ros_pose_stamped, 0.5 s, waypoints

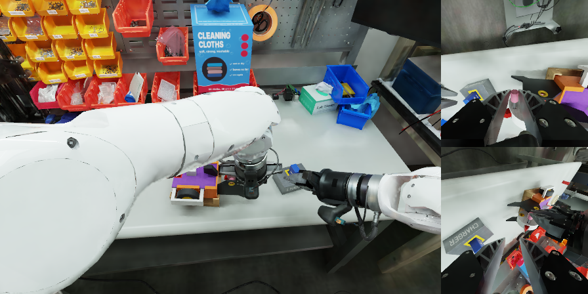R 450 -214 140, 62 53 -57, -2 74 67, 26. L 469 -110 115, 22 -14 -97, 17 98 -10, 13. Camera 96 17 658, 68 -8 -73, -12 -99 0
right_pose: {position: {x: 0.4501, y: -0.2143, z: 0.1402}, orientation: {x: 0.111, y: 0.880, z: 0.343, w: 0.310}}
right_gripper: {position: 0.0256}
left_pose: {position: {x: 0.4686, y: -0.1097, z: 0.1146}, orientation: {x: 0.078, y: 0.988, z: -0.061, w: 0.117}}
left_gripper: {position: 0.0134}

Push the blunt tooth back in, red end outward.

right_pose: {position: {x: 0.4501, y: -0.2141, z: 0.1401}, orientation: {x: 0.112, y: 0.880, z: 0.344, w: 0.309}}
right_gripper: {position: 0.0257}
left_pose: {position: {x: 0.4818, y: -0.1116, z: 0.1145}, orientation: {x: 0.078, y: 0.988, z: -0.060, w: 0.118}}
left_gripper: {position: 0.0000}
